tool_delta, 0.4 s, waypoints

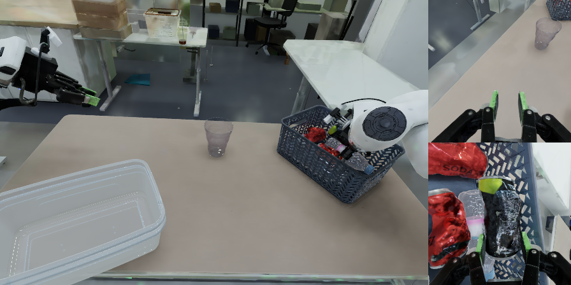R 493 464 613, 42 63 65, 61 -73 31, 54. L -310 333 584, 68 60 43, 54 0 -84, 34. Camera 552, 4 62 78, 100 -6 0

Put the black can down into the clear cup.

R509502479499500499460 L500500500500500500499
